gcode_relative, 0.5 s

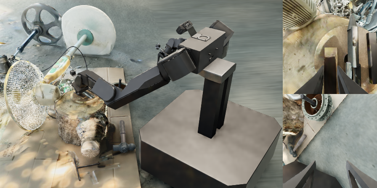R 568 -344 304, 27 48 -84, 1 -87 -49, 54. L 762 236 301, 47 -6 -88, -13 -99 0, 23. Base. Camera -510 1279 1386, 50 -65 -56, -79 -61 0

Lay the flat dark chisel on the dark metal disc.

T1 G91 G1 X0.0 Y0.0 Z0.0 A0.0 B0.0 C0.0 S55.4
T2 G91 G1 X9.3 Y2.1 Z-26.4 A0.5 B0.4 C0.7 S0.0
M100 (base) 0.0 0.0 -0.1
